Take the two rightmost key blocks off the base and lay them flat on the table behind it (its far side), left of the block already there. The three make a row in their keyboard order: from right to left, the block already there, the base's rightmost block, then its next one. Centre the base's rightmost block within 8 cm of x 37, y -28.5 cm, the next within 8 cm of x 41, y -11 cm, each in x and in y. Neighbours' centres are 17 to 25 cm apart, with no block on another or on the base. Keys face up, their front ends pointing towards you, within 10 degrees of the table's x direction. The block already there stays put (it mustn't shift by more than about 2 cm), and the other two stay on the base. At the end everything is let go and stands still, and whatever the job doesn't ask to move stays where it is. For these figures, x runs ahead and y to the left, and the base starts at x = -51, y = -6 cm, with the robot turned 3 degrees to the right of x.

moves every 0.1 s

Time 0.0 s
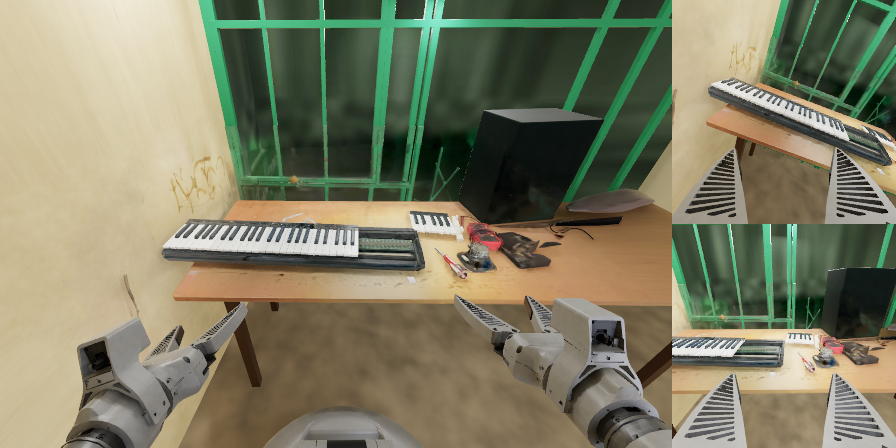C534 R571599337501533594600499500119e550563174 L440608333502538592594468511119e457561171 E500533

R500500499 L500500499 B505498496 E503498
B509495492
B513493489
B517490489
B519489487
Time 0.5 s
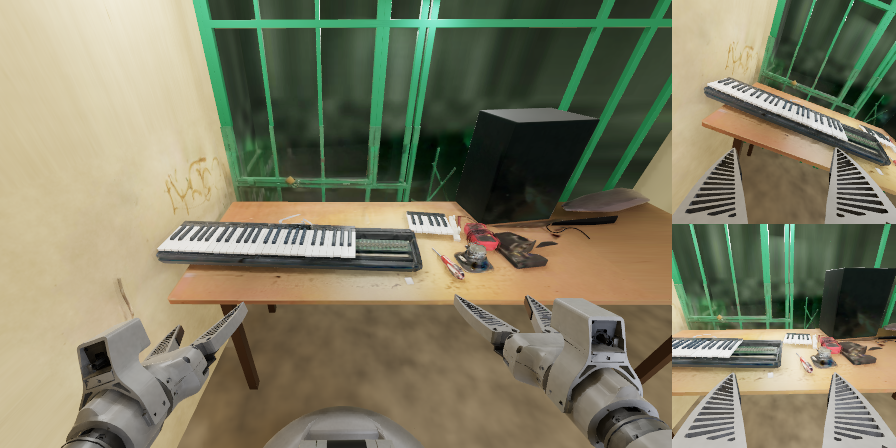C533 R570594336502533594600499498119e546558173 L439602333503538592594468510119e453555171 E500533

B519489486
B520489486
B520489486
B520489486
B520488486
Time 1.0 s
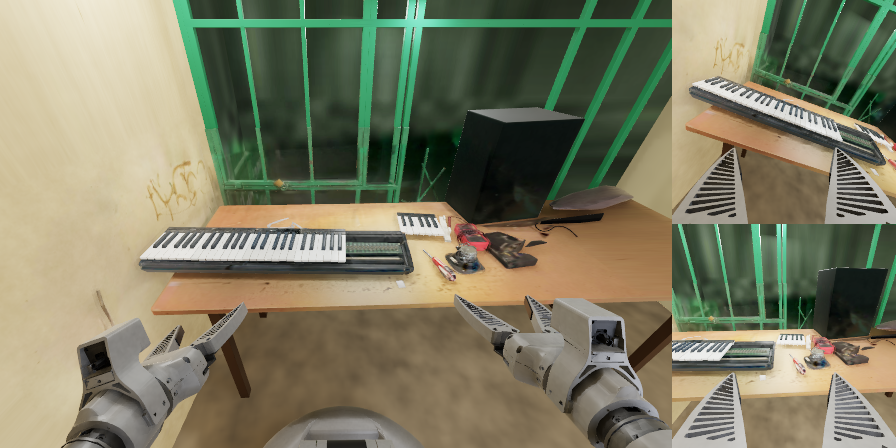C533 R573600338501533594600499499119e551564175 L442608334502538592594468511119e458561172 E500533

B520488486
B520488486
B520489486
B520489486
B520489487
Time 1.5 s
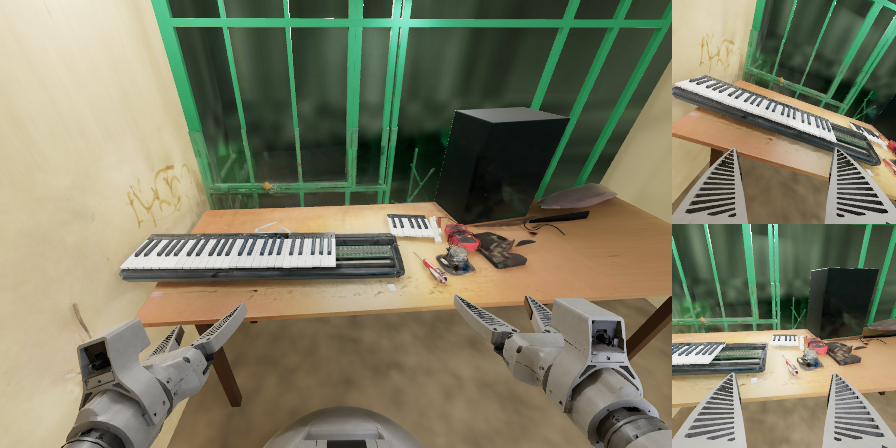C534 R575603340501533594600499499119e553567177 L445612336503539592594468511119e460565174 E500533

B520489486
B520489486
B520488486
B520488486
B520488486
